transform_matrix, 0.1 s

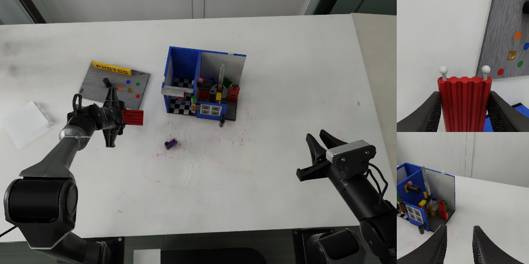R 223 -231 305, 89 25 -38, 27 -96 -1, 25. L 383 251 77, 40 -14 -90, 90 -10 42, 45. Camera 4 38 957, 35 -2 -94, -3 -100 1
right matrix: 0.365 0.272 0.890 0.223 0.096 -0.962 0.255 -0.231 0.926 -0.007 -0.378 0.305; gripper: 0.025
left matrix: 0.146 0.903 0.404 0.383 0.985 -0.096 -0.142 0.251 -0.089 0.419 -0.904 0.077; gripper: 0.045

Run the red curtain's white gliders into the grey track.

right matrix: 0.363 0.272 0.891 0.223 0.096 -0.962 0.255 -0.231 0.927 -0.007 -0.376 0.305
left matrix: 0.285 0.807 0.518 0.394 0.957 -0.270 -0.107 0.247 0.054 0.526 -0.849 0.088; gripper: 0.000
